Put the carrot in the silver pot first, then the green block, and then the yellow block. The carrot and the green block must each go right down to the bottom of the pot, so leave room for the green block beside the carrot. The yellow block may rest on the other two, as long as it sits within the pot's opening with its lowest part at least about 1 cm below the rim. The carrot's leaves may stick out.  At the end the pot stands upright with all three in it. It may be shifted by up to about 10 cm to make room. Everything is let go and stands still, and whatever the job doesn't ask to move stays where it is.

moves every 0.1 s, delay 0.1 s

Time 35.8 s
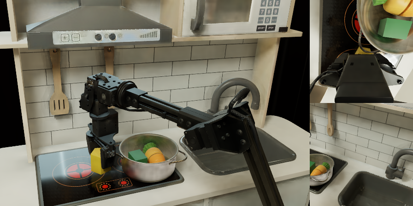C522 R475593399501600502443499582046

R500501499499500500489
R500501499499500500489
R500500499499500500489
R500500500499500500494
R500501500499500500494
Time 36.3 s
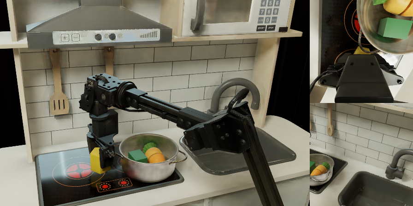C522 R475593399501600502444499583040

R500500500500500500494
R500500500500500500504
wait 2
R499492500502499501490
R500484500504499502490
R500474499506499504490
R501464500508499505490
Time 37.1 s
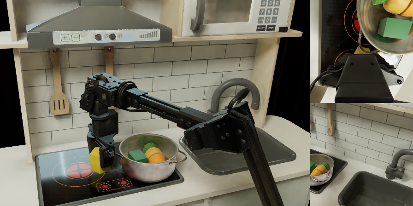C522 R475592399500600503444498583040

R511456500507499507490
R520454501506499507490
R530463501503498504490
R537472502501499502490
R531482502499500501490
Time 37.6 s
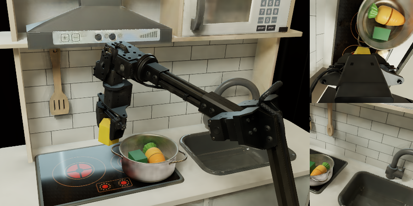C522 R481576398491599510441487580040

R529486502498500500490
R528491501497499499490
R526494501
R520499501498500500490
R514504501497499499490
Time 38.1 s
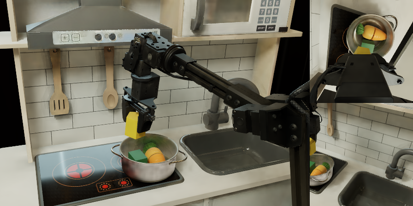C522 R494573399492600504439492579040

R510506502497500499490
R508505501498500500490
R506505501498500499490
R505505500
R503505501499499500490
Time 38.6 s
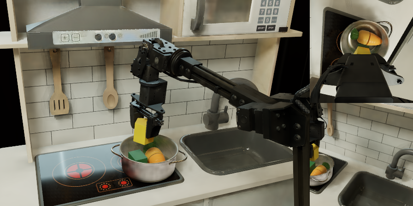C522 R497576399494600499439498579040

R503506501499499499490
R502505501
R502502501
hold
R502499501
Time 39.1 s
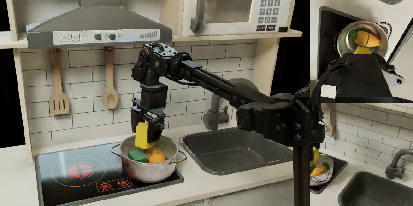C522 R497578398495600497438499579040

R502499501
R501499501
hold
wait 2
R502502501500500501490
R503506501
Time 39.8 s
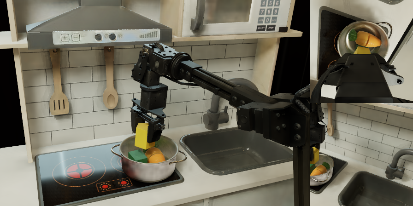C522 R498579399495600497438499578040

R503504501
R501503500
R499503498
R499503498
R499501499
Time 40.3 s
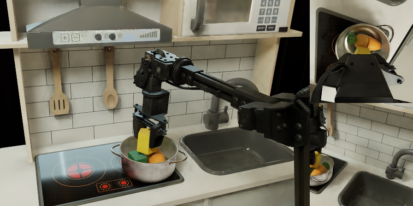C522 R498582399495600497438499579040

R500500499
R499500499
R499500499500500502514
R499499499500500502512
R499498499500500501509
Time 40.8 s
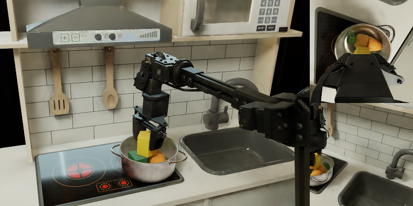C522 R498583399494600497438499579049

R499498499
R500498499
hold
hold
hold
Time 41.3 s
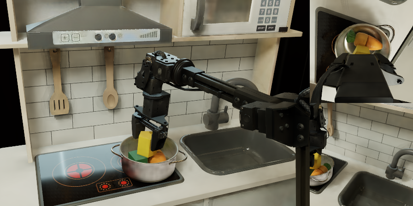C522 R498582399494600497438498579050

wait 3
R501491501
R502483502499501499500
R504471499
R505466496500502500500
R512466482
R518470468500500500500
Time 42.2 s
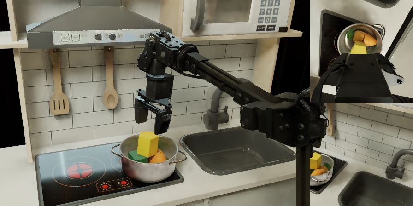C522 R500571397494600497438499579050

R514478476
R505491490
R500499497
R499502498
R499501498
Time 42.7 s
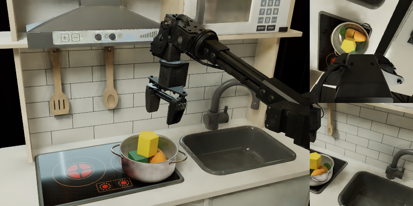C522 R505564391493600499439497579050

R499502498
R499501499
hold
hold
hold
hold
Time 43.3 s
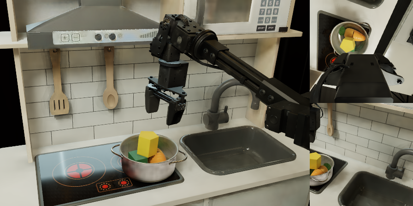C522 R505564391493600498439497579050

hold
hold
hold
hold
hold
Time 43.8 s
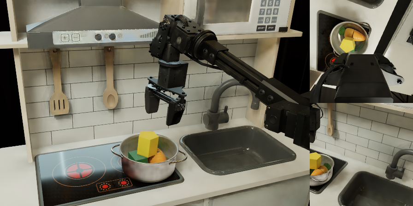C522 R505564391493600498439497579050

hold
hold
hold
hold
hold
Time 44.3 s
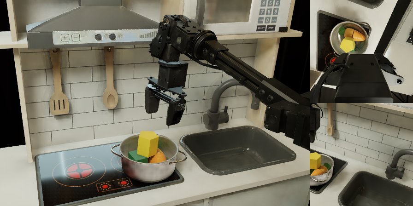C522 R505564391493600498439497579050

done
